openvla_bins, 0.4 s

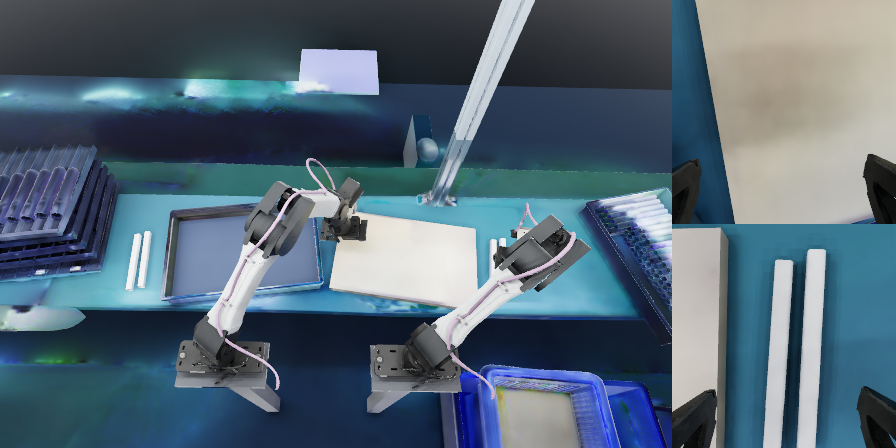R 522 107 1154, 0 4 100, 99 15 0, 75. L 38 43 1197, 24 43 87, 96 1 -27, 89. Camera 1141, 2 -51 -86

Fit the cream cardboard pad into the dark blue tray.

94 123 132 101 106 137 255 128 128 128 128 128 128 254
